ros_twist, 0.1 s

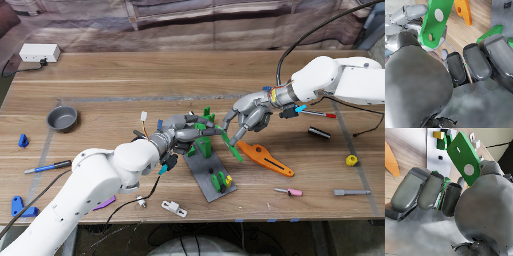R 468 -84 196, -66 45 -61, -73 -21 65, 36, tips -44 -139 236, -43 -189 237, -14 -141 137, 7 -140 130, 21 -146 122. L 478 -39 221, -4 -93 -37, 73 23 -65, 55, tips -66 139 221, -66 206 221, -25 149 131, -6 151 126, 10 156 118. Camera 37 28 877, 57 -1 -82, -3 -100 0

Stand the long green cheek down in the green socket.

right_twist: {linear: {x: 0.000, y: 0.000, z: 0.000}, angular: {x: 0.00, y: 0.00, z: 0.00}}
right_gripper: {position: 0.000}
right_thumb: {thumb_x: 0.000, thumb_y: 0.000, thumb_z: 0.000}
right_index: {index_x: 0.000, index_y: 0.000, index_z: 0.000}
right_middle: {middle_x: 0.000, middle_y: 0.000, middle_z: 0.000}
right_ring: {ring_x: 0.000, ring_y: 0.000, ring_z: 0.000}
right_little: {little_x: 0.000, little_y: 0.000, little_z: 0.000}
left_twist: {linear: {x: -0.005, y: -0.016, z: -0.008}, angular: {x: 0.00, y: 0.00, z: 0.00}}
left_gripper: {position: 0.054}
left_thumb: {thumb_x: 0.000, thumb_y: 0.000, thumb_z: 0.000}
left_index: {index_x: 0.000, index_y: 0.000, index_z: 0.000}
left_middle: {middle_x: 0.000, middle_y: 0.000, middle_z: 0.000}
left_ring: {ring_x: 0.000, ring_y: 0.000, ring_z: 0.000}
left_little: {little_x: 0.000, little_y: 0.000, little_z: 0.000}
